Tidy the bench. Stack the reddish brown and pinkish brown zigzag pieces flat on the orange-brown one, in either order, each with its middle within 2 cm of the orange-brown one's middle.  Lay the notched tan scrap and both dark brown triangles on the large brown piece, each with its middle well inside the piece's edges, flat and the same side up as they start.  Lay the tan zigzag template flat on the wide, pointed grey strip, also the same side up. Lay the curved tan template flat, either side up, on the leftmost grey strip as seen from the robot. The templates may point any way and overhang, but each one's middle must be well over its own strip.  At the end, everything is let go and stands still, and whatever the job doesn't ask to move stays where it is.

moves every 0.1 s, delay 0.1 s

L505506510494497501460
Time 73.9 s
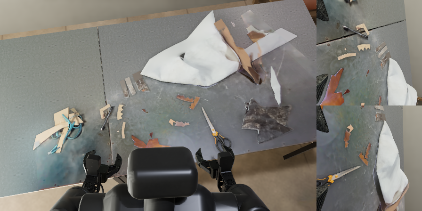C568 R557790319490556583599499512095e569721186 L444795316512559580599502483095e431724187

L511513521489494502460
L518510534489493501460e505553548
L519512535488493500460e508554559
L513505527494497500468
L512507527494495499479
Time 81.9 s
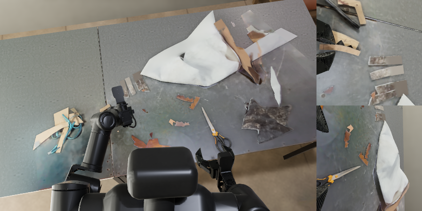C568 R557790319490556583599499512095e569721186 L458819369488591539596501528015e433751272

L502500537500494501490
L502501535500494501490
L504501531500495500490
L502501526500496499490e503482529
L501500521500496500490e500483525
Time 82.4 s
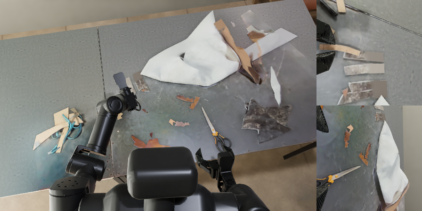C568 R557790319490556583599499512095e569721186 L459820386484591537592500539015e437744287

L497500513
L499501510499499500490
L500502510499499499490
L499501510500498500490
L500500509
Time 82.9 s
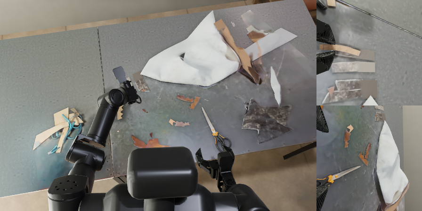C568 R557790319490556583599499512095e569721186 L457820392482591536591501542015e438738295

L501501507500499500490e497490511
L500501507e496489512
L495501508500499502490
L498501506
L501500503
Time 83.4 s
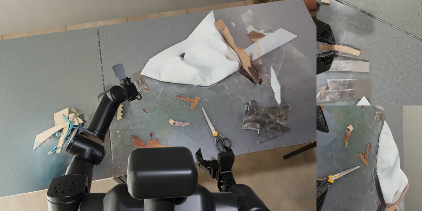C568 R557790319490556583599499512095e569721186 L457821396481591536589501545015e438735299

hold
hold
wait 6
L500503503
L499505506
L499504507
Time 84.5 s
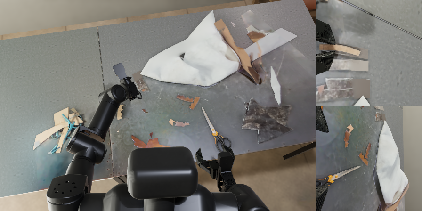C568 R557790319490556583599499512095e569721186 L457822397481591536590501545015e439733301

L498503507
L499504505
L499506503
L500506502
L500503501500500500515
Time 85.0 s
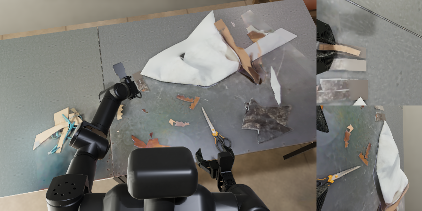C568 R557790319490556583599499512095e569721186 L457824399481591536589501545015e442730304

L499500501500500500515e496495504
L499500500500500500513e496496503
L493499501500500503506
L497500501
hold
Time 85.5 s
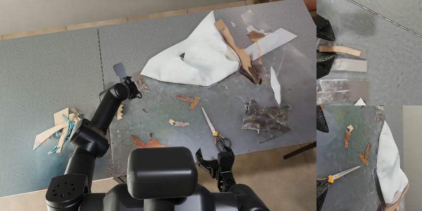C568 R557790319490556583599499512095e569721186 L457825399481591536589501545028e442728305

hold
hold
hold
hold
hold
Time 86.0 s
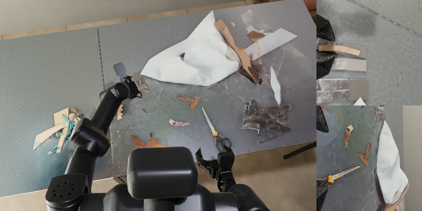C568 R557790319490556583599499512095e569721186 L457825400481591536589501545028e441729305

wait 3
L500492496500501500500
L499484492501502500500
L497484480502505500516
L496487469501507500516
L497494474500505500513
L497496474501505500506
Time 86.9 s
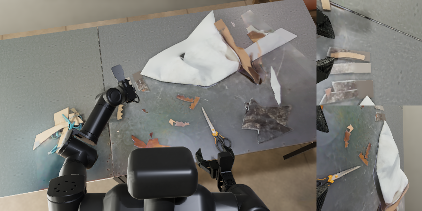C568 R557790319490556583599499512095e569721186 L455818392482591538592502540041e429736296

L496496468502507500500e468512472
L493498465501507500500e467511471
L493500464501507501500
L496500463501507500500
L494502464501506500500
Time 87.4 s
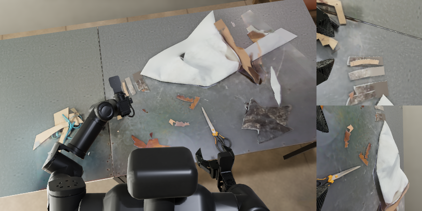C568 R557790319490556583599499512095e569721186 L453815378486589543596501530045e416741283

L495503469501505500500
L496503475501505500500
L496503479500504500500
L496502483500503501500
L498502486
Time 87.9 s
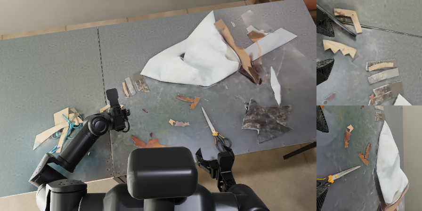C568 R557790319490556583599499512095e569721186 L451816365489589545598501522045e407742273

L499502492
L499503494500501500500
L498504494501502500500
L498505492
L498506491
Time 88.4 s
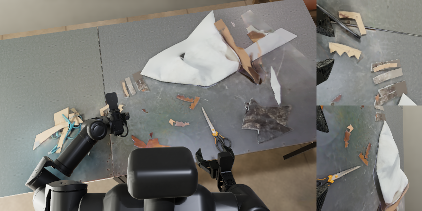C568 R557790319490556583599499512095e569721186 L450817362490588546598501520045e405742269

L499505492500502500500
L499504494
L500502496
L501501498
hold
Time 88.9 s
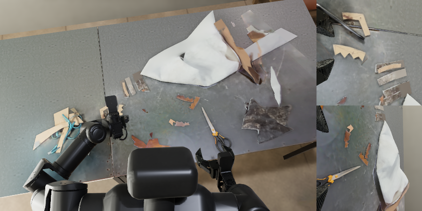C568 R557790319490556583599499512095e569721186 L450818360490588546598501518045e404742268

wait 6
L499510503
L499520507
L499515505
L500509505
L500508507
L500508506
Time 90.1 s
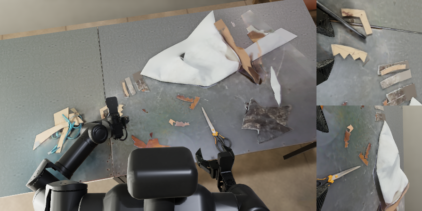C568 R557790319490556583599499512095e569721186 L449825361491588546598501517045e405743268

L500504505
L500501504500501500460
L501500503500501500460
L499500501500500500463
L499502499500500500477
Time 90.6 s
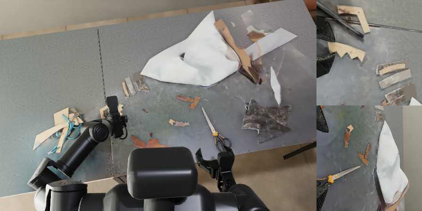C568 R557790319490556583599499512095e569721186 L449826363491588547599501517024e406743270

L500502499500500500477
L500502498499500500477
L500497498
L499491498
L501484502
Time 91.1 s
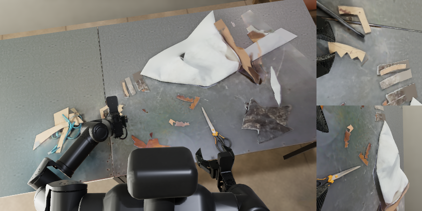C568 R557790319490556583599499512095e569721186 L449826362491589545599501516024e406742270

L502479507
L502484508
L500490507
L500496504
L500496504
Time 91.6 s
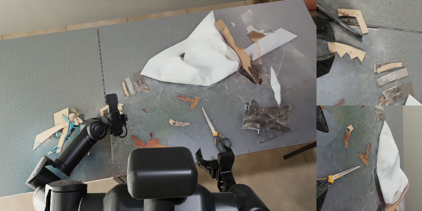C568 R557790319490556583599499512095e569721186 L450821363491589545599502516024e405742271

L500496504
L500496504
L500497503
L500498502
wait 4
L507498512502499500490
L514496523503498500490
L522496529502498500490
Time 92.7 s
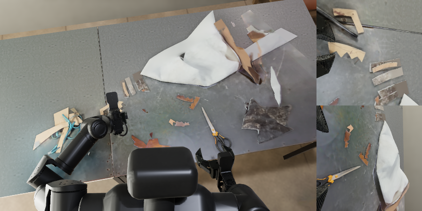C568 R557790319490556583599499512095e569721186 L451819367490588547598501517024e407742272

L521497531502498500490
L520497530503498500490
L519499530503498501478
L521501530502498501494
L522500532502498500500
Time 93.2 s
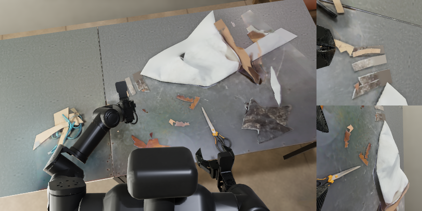C568 R557790319490556583599499512095e569721186 L460818382488585551598502521000e419743282

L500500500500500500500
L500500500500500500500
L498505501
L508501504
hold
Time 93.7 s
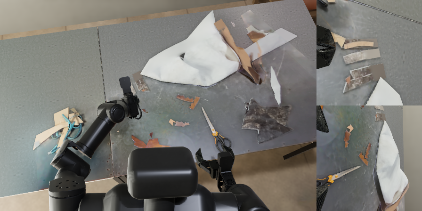C568 R557790319490556583599499512095e569721186 L463818387487584552597501522000e424742287

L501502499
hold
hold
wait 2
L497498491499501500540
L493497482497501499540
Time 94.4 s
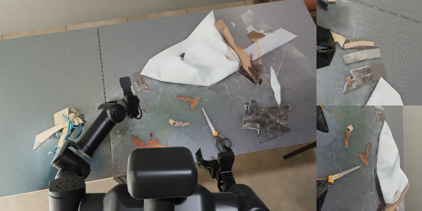C568 R557790319490556583599499512095e569721186 L463818386487585552598501522003e423742286

L490499476497501499539
L490500478497501500520
L493501481497502500508
L494500486
L494500489
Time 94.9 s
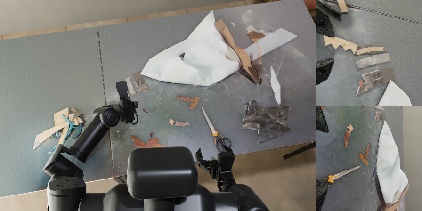C568 R557790319490556583599499512095e569721186 L460817377489587548598501520044e417743282

L496502490498500500500
L495503492
L495503493499501500500
L495503492
L496503491498501500500
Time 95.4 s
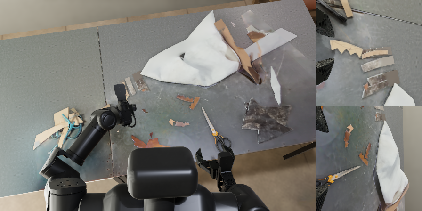C568 R557790319490556583599499512095e569721186 L458818374490588547598501519044e415743279

L497502493
L497501497
L498501498
L499501498
L499501498
L499501498
L498500499
hold
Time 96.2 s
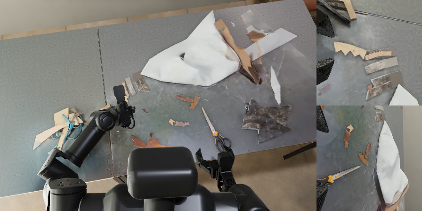C568 R557790319490556583599499512095e569721186 L458818372490588546598501518044e414743278

hold
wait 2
L499510504500495500500
L497519507500490500500
L499516504500493499500
L500511503500497499500
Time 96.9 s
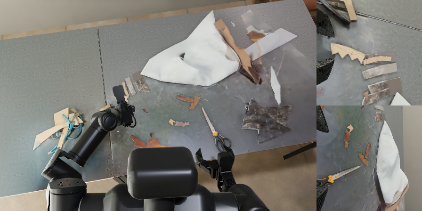C568 R557790319490556583599499512095e569721186 L456822373487588545597501526044e417744279

L498511504500497500500
L499509504
L501505504
L501501503500500500460
L501500502500500500460
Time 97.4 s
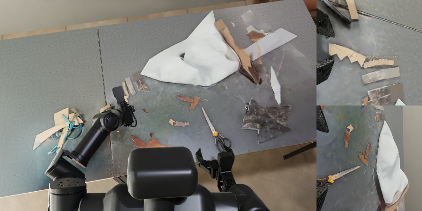C568 R557790319490556583599499512095e569721186 L455826374486588544596501529040e419745279

L501500501500500500464
L501500499500500500478
L501500499500500500478
L501500499500500500478
L501495500
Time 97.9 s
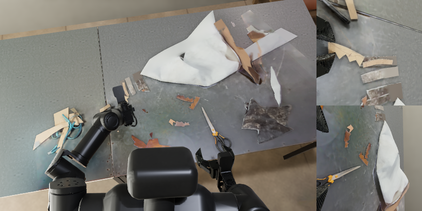C568 R557790319490556583599499512095e569721186 L456826375485588545596501529023e419744279

L501489500
L501484503
L501482505
L501487505
L501493505
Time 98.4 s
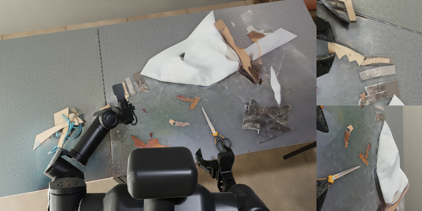C568 R557790319490556583599499512095e569721186 L456820375485589544596501529023e418744280

L500499502
hold
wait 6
L507498511
L513496522501501500490
L518494531502501500490
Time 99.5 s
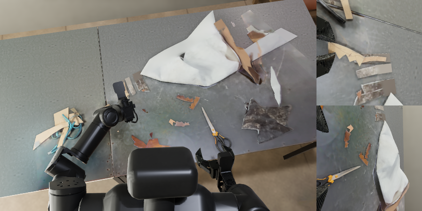C568 R557790319490556583599499512095e569721186 L458819378485588545596501529023e420743283

L517496532502501501490
L516497528
L516499528502500501490
L515501530503500501490
L516501527
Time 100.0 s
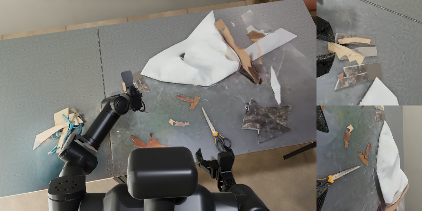C568 R557790319490556583599499512095e569721186 L466819393485587548596501527023e431738294

L508500517
L506502514
L506505514501500500490
L508504513e513486514
L505503511e511487512
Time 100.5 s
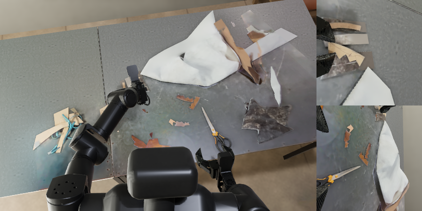C568 R557790319490556583599499512095e569721186 L471821401486586549596500527023e441733301

L501502510501501502490
L502501505
L501503503
L500505503
L501506503
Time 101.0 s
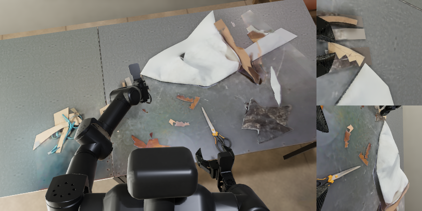C568 R557790319490556583599499512095e569721186 L472822405486585550596501526023e446729305

L502506503
L501504503
L500501502501500501515
L499500501501500500515
L500501499500500500513
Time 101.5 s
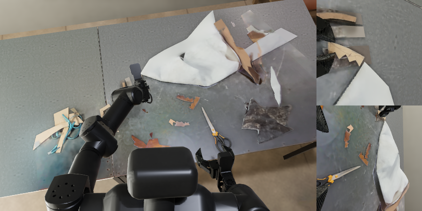C568 R557790319490556583599499512095e569721186 L473824406485585551596501526027e450727306

L498502498500500500506
L499502499
Le499497503
hold
L496497503
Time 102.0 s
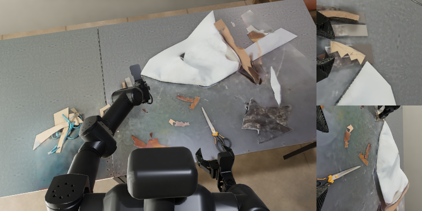C568 R557790319490556583599499512095e569721186 L474825405486585550596500526036e449727306

hold
L502502498
L501502498
hold
hold
